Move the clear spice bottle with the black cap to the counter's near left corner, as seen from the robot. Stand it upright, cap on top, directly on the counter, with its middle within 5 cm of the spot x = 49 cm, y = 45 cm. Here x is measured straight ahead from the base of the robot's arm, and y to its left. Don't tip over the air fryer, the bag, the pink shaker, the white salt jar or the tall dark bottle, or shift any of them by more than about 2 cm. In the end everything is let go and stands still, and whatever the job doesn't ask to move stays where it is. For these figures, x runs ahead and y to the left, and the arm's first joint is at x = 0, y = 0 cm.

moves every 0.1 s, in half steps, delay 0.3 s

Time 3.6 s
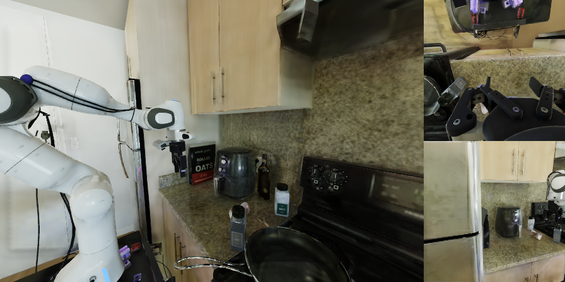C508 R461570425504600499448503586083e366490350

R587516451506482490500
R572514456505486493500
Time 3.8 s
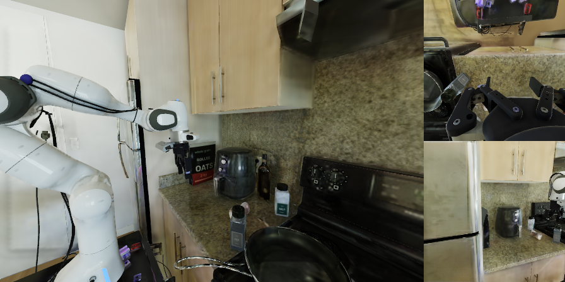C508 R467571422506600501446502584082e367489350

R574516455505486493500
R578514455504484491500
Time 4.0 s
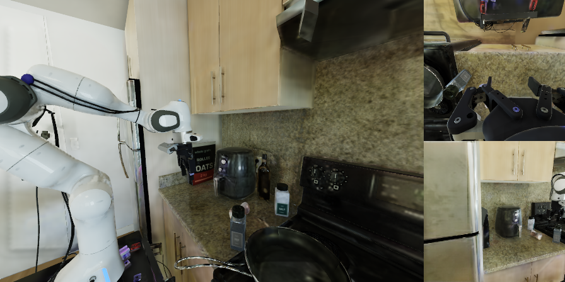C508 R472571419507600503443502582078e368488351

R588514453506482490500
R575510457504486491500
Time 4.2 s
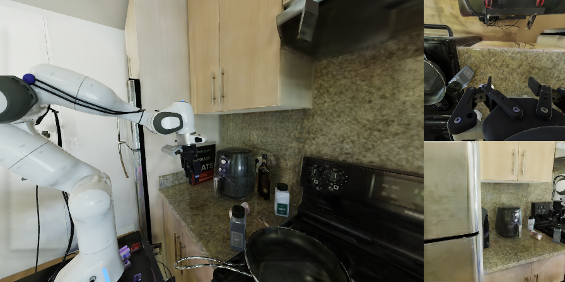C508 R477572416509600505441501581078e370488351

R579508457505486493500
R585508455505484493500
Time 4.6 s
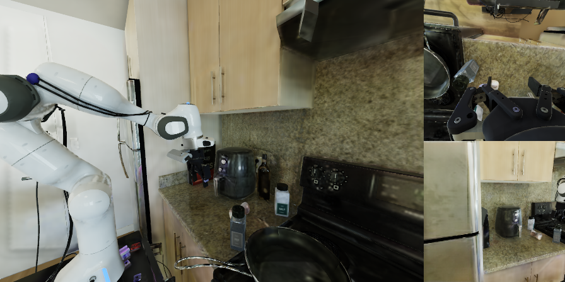C508 R487575410512599510436500577078e374486352

R583510460504486494500
R586512461504484494500
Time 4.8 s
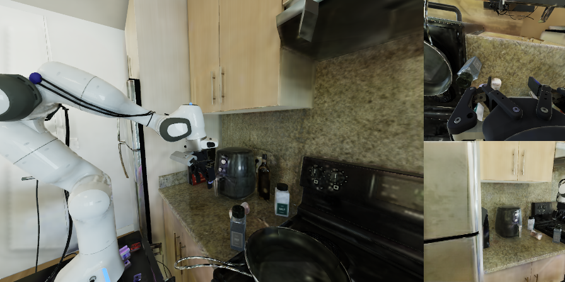C508 R492576407513598512434499575078e376485352

R594514459505482493500
R579512471506484495500
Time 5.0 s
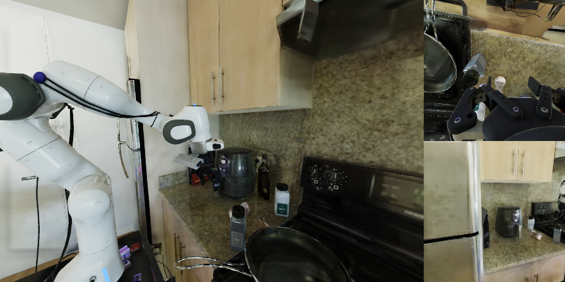C508 R497577404514598514432500573078e379484353

R578514476508486494500
R573516481508486494500
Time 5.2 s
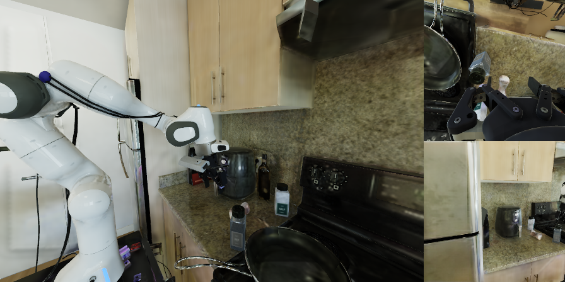C508 R503578400515598514429501571078e383484354

R570516482508486494500
R563514483507488496500
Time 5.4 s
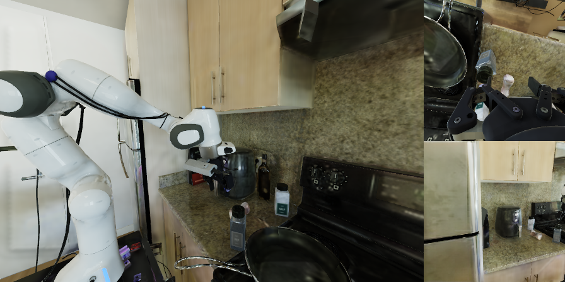C508 R508579397516597516427501568078e387483355

R549508491505490497500
R545506495504492495500
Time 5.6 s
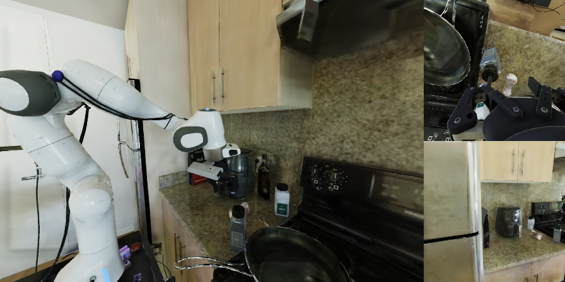C508 R512581395517597518425501566078e390482356

R539506498504492495500
R535506498504494495500
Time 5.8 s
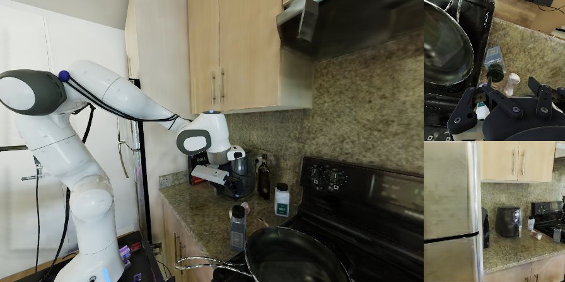C508 R516582393517597520424500565078e393482357

R532506497504494495500
R530504498503494496500
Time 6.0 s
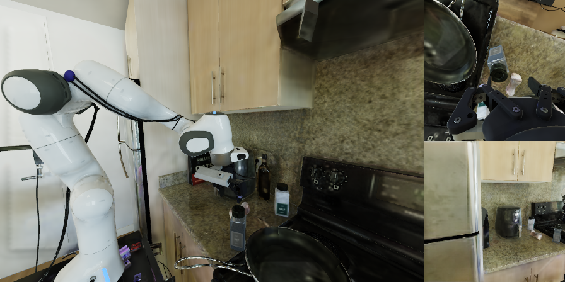C508 R518583392517596520423500564078e396482358

R530504498503494496500
R530504498504494495500
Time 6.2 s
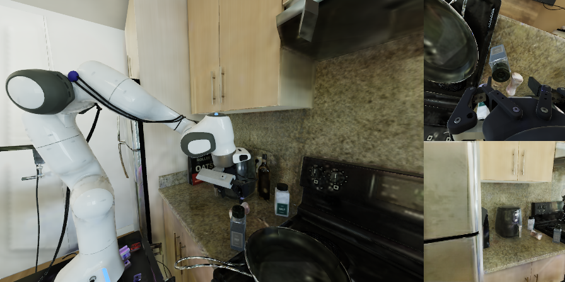C508 R520584392517596521422500563078e397481359

R527502500505494497500
R522500500504496498500
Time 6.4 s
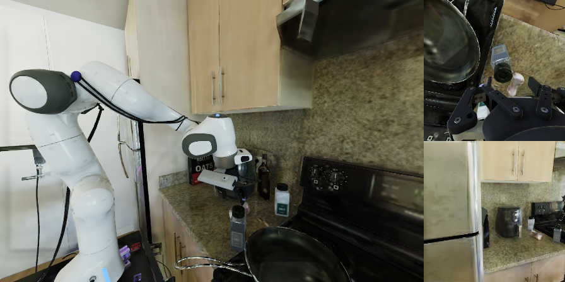C508 R521585391517596521422500562078e399481360

R519496502
R515494503
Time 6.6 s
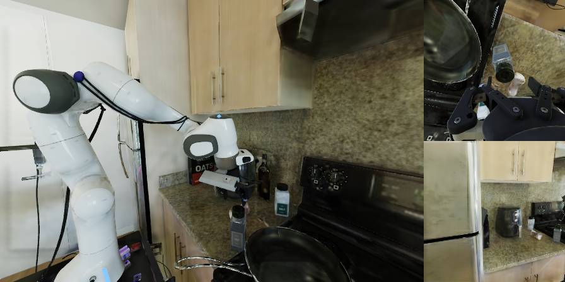C508 R522585391517596522421500562078e400481360

R512494505
R511494503
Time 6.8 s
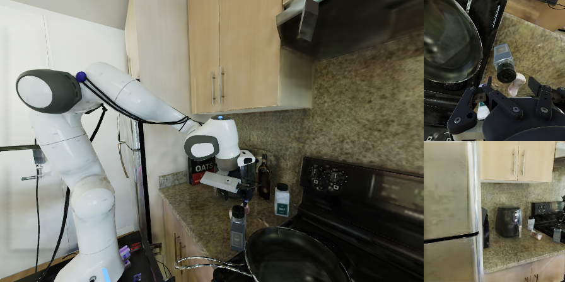C508 R523586390517596522421500561078e401481361

R508496503
R505498502
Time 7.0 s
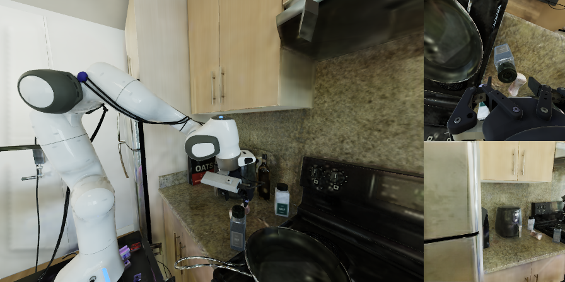C508 R523586390517596522421500561078e401481361

hold
hold
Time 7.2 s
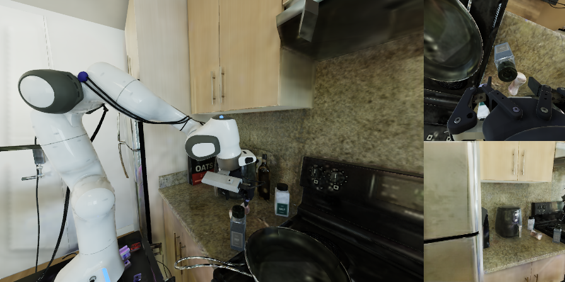C508 R524585391517596523421500561078e402481361

hold
hold
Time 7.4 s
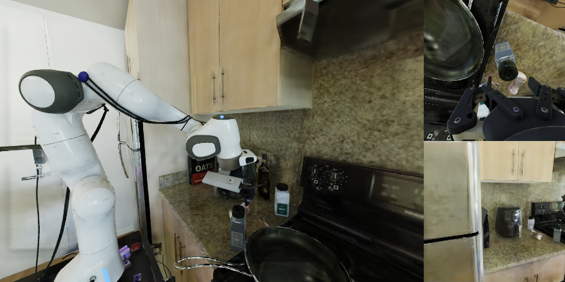C508 R524585391518596523420500560078e402481361

hold
R502520504
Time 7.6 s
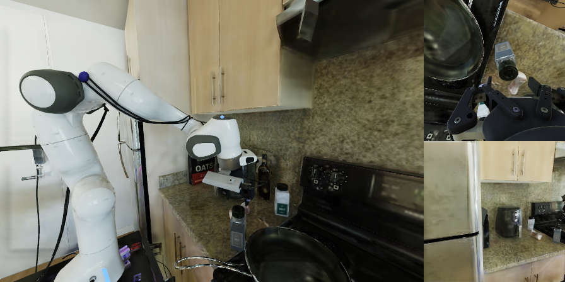C508 R524585391518596524420500560078e402481361

R505536509
R505550511
R504554512
R500548509
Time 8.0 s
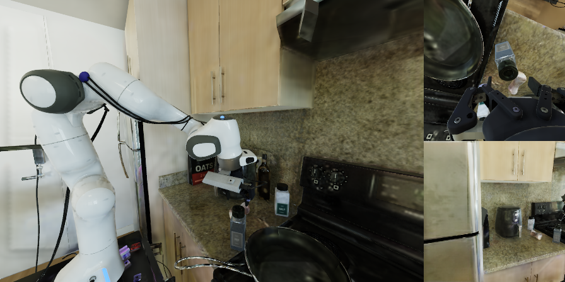C508 R525586391518596524420500560078e403481362

R498540505
R497532504
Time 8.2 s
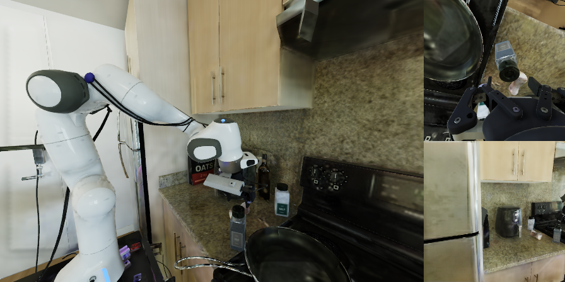C508 R525588392518595524420499560078e405481363

R496526505
R496524505
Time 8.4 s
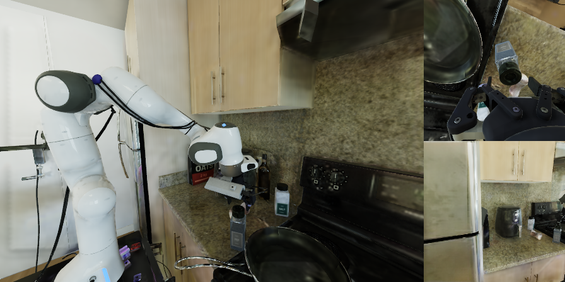C508 R526592393517596523420500560078e407481365

R494524505
R494526505
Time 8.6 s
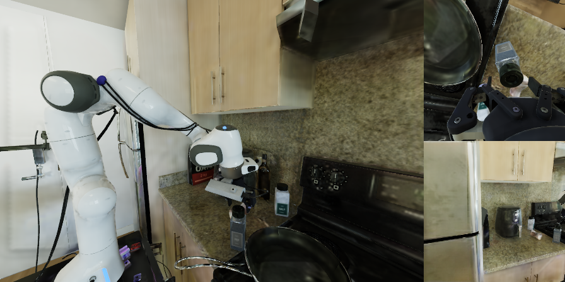C508 R526594393517596523420500560078e408481367

R493522504
R492516502
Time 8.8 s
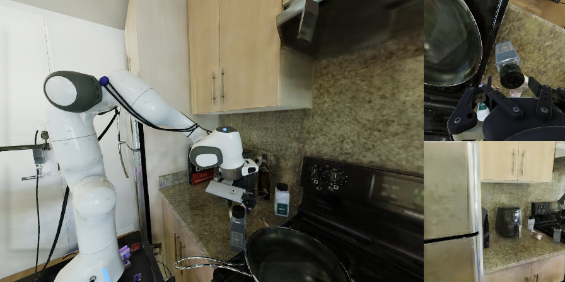C508 R527595394517596523420500560078e409481368

R491512500
R491508500
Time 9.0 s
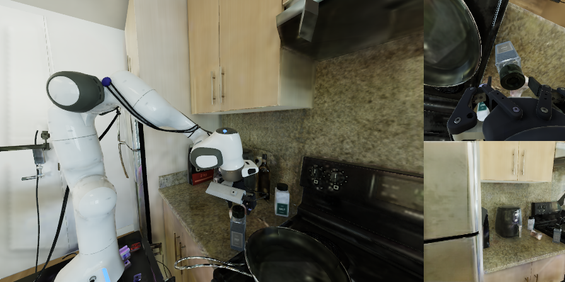C508 R527596394517596523420500560078e410482368

R491506500
R491506500
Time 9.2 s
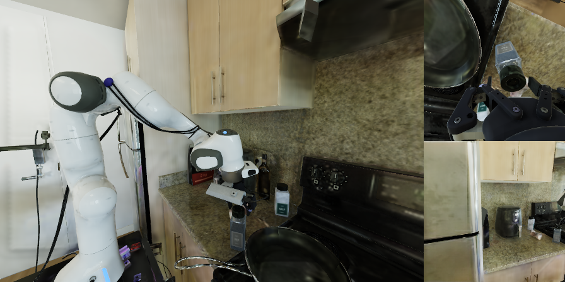C508 R527597394517596523420500560078e410482369

R492504502
R492502502
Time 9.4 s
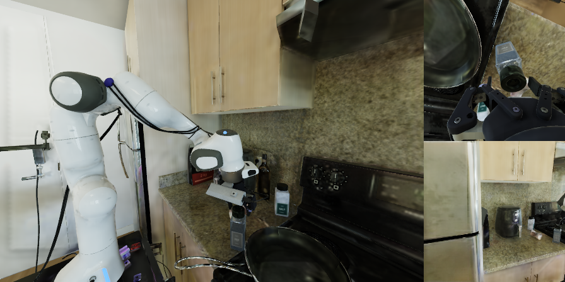C508 R527597394517596523420500560078e411482369

R495498503
R496496502
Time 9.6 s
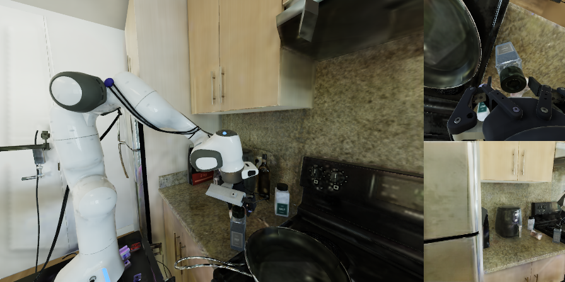C508 R527598394517596523420500560078e411482369

R496494502
R496494502
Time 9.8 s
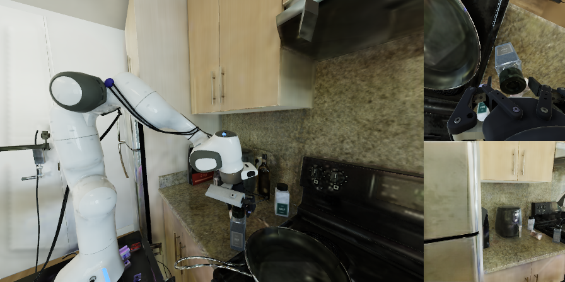C508 R526599394517596523420500561078e411482369

R498496501
hold
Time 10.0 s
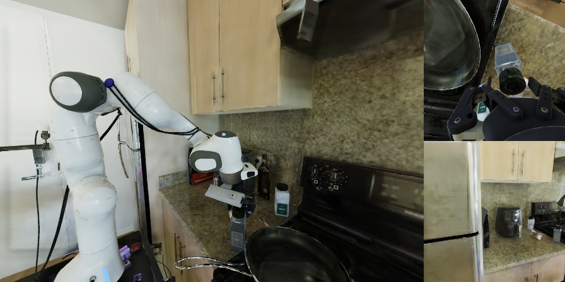C508 R526599394518596523420500560078e410482369

hold
hold
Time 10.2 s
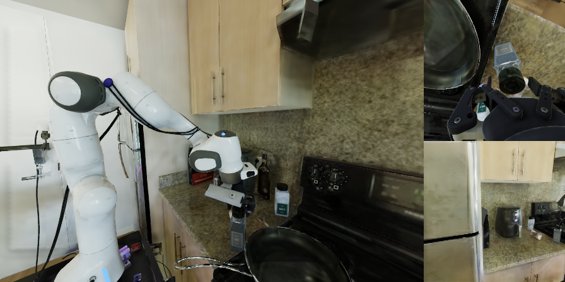C508 R526598394518596523420500560078e410482369

hold
hold
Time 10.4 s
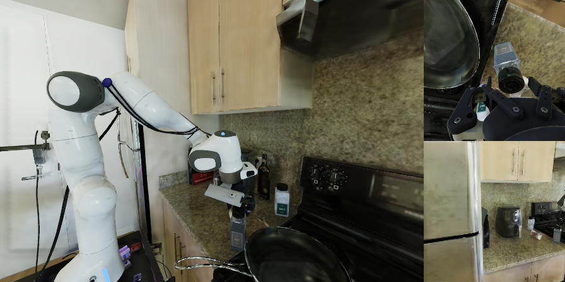C508 R526598394518595524420500560078e410482368

R500502500500500500460
R500500500500500500460
R500500500500500500460
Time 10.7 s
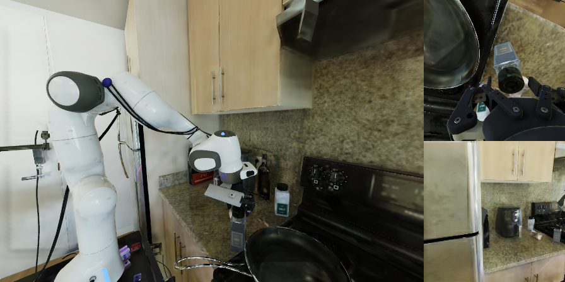C508 R526598394518595524420500560078e410482368

R500500500500500500460
R500500500500500500460
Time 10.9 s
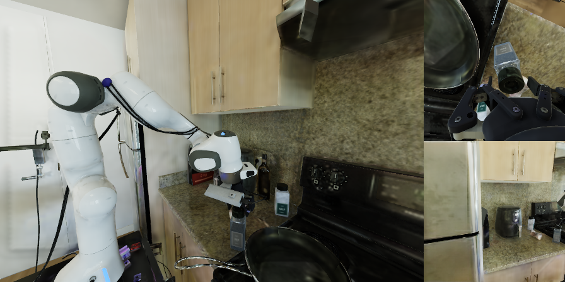C508 R526598394518595524420500560071e410482368

R500500500500500500460
R500500500500500500460
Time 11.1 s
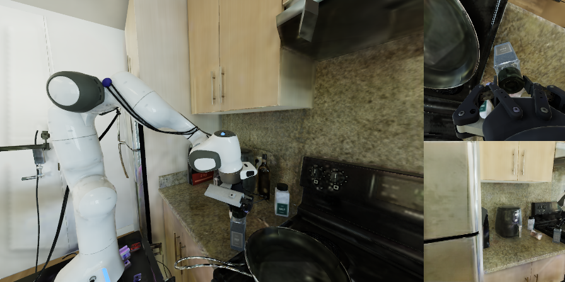C508 R526598394518595524420500560054e410482368

R500500500500500500460
hold
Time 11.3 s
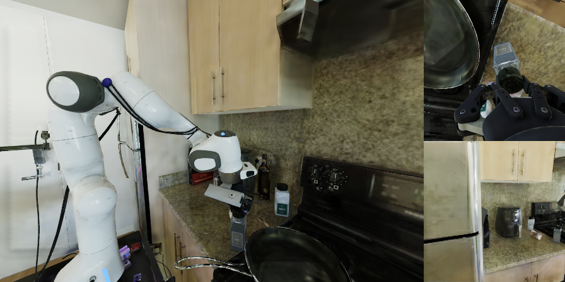C508 R526598394518595524420500560050e410482368

hold
hold
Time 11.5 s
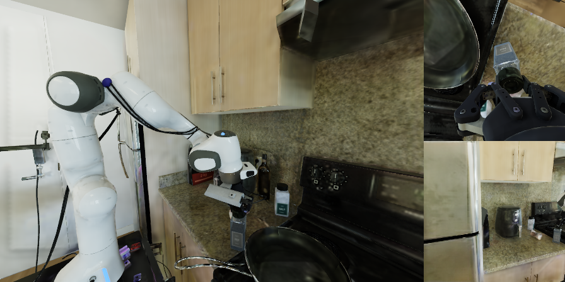C508 R526598394518595524420500560050e410482368

hold
R496478505
R489456510
R470434529500498500490
R450418548500496500490
R434420561500496500490
R425430563500496500490
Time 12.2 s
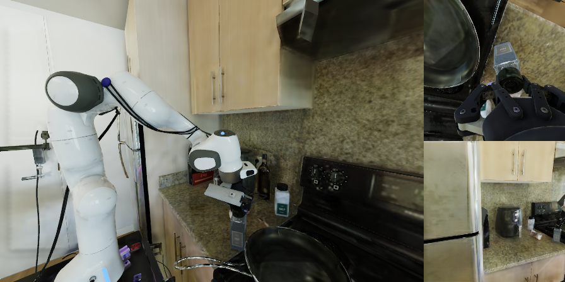C508 R526597395518595524420500560050e409481367

R423442560
R438460541498500501490
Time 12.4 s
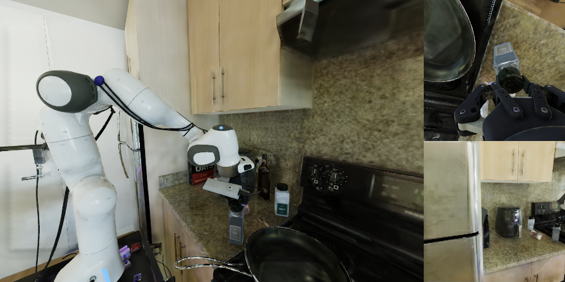C508 R523592399518595524419500558050e405481364

R440468540496500502490
R439472543496498500490
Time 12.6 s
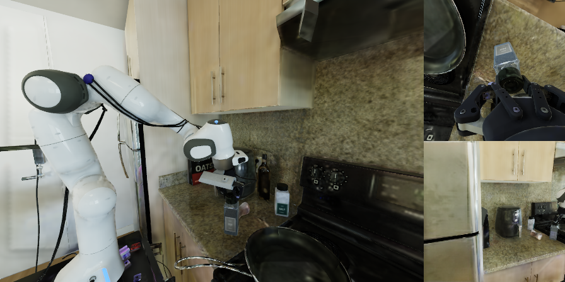C508 R518587405517595526417500556050e400481361

R434472552
R447476541
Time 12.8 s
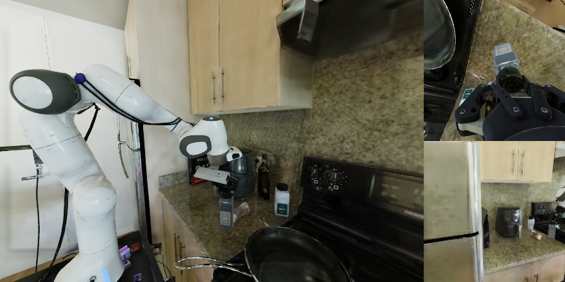C508 R514585410517595527416499555050e397482358

R446476543496500500490
R445478546494500501490
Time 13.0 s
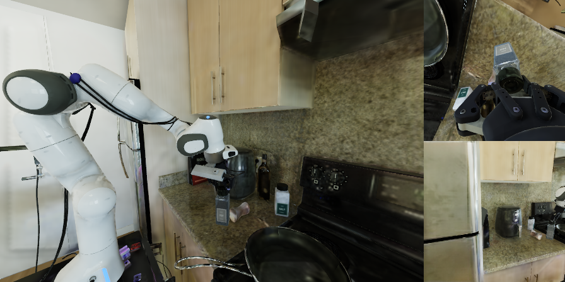C508 R510584414516595527415499553050e394482357

R441478555494498501490
R451480545
